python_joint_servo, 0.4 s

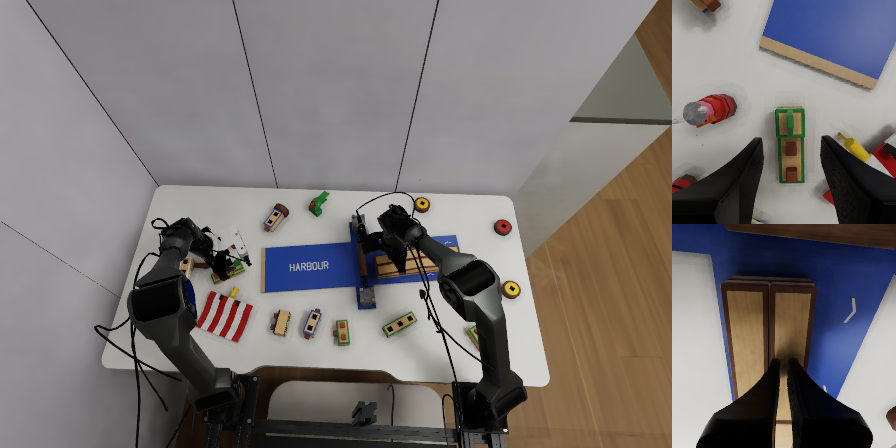R joints 31 128 -96 -12 65 -64, 384 -121 57, 2 -16 -99, 99 17 -1, 6. L joints 19 110 -66 -17 50 91, 350 358 84, 12 -23 -97, -88 -47 0, 45. Camera -82 42 1089, 48 1 -88, 2 -100 0
right.servo_j([0.538, 2.234, -1.672, -0.208, 1.142, -1.118])
right.gripper.move(0.006)
left.servo_j([0.337, 1.918, -1.150, -0.305, 0.881, 1.583])
left.gripper.move(0.045)

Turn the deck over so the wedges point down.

right.servo_j([0.536, 2.221, -1.681, -0.214, 1.165, -1.104])
right.gripper.move(0.005)
left.gripper.move(0.046)
